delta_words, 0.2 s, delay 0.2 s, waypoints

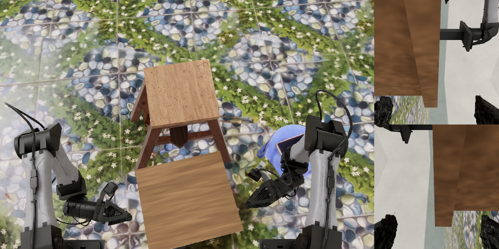R 215 999 162, -89 -1 -46, 0 100 -1, 75. L -187 1000 122, 99 0 -15, 0 -100 0, 75. Camera 1288, 1 91 41, 100 -1 0

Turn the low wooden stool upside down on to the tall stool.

R left 8 down 4 near 3 tipaway 1 tipright 1 close 19 L right 8 down 3 away 1 tipleft 1 close 19
